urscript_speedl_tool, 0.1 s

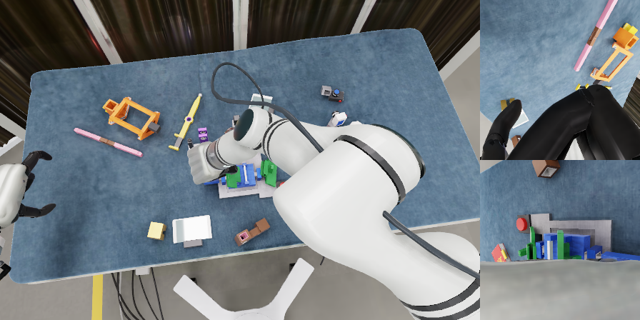R -23 692 234, 61 79 -9, -79 61 -6, 5, tips -14 100 99, -34 109 130, -30 86 77, -42 86 60, -61 81 54. L -376 581 173, 42 83 38, -4 -40 92, 85, tips 16 77 131, 33 149 143, 31 83 84, 45 84 67, 61 81 58. Camera 760, 0 93 36, 100 0 0

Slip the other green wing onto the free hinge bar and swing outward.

speedl(in_tool([-0.008, -0.003, 0.001, 0.00, 0.00, 0.00]), a=5) # right
rq_move(255) # right
set_thumb([0.000, 0.000, 0.000]) # right
set_index([0.000, 0.000, 0.000]) # right
set_middle([0.000, 0.000, 0.000]) # right
set_ring([0.000, 0.000, 0.000]) # right
set_little([0.000, 0.000, 0.000]) # right
speedl(in_tool([0.000, 0.000, 0.000, 0.00, 0.00, 0.00]), a=5) # left
rq_move(31) # left
set_thumb([0.000, 0.000, 0.000]) # left
set_index([0.000, 0.000, 0.000]) # left
set_middle([0.000, 0.000, 0.000]) # left
set_ring([0.000, 0.000, 0.000]) # left
set_little([0.000, 0.000, 0.000]) # left
